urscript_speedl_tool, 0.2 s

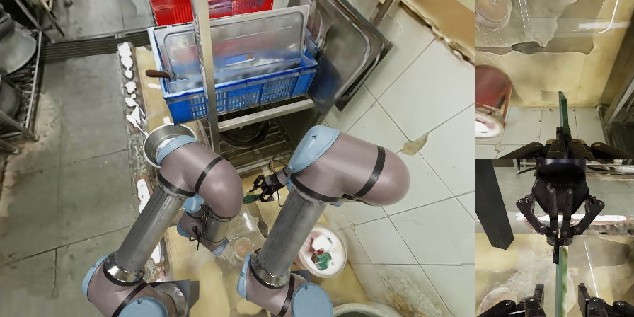R 114 1013 303, -67 71 -24, -34 0 94, 42. L 53 1020 279, 67 71 23, -33 1 94, 2. Camera 1427, 3 89 45, 100 -3 0

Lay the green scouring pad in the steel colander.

speedl(in_tool([0.062, -0.002, -0.131, 0.00, 0.01, 0.01]), a=5) # right
rq_move(13) # right
speedl(in_tool([0.000, 0.000, 0.000, 0.00, 0.00, 0.00]), a=5) # left
rq_move(255) # left
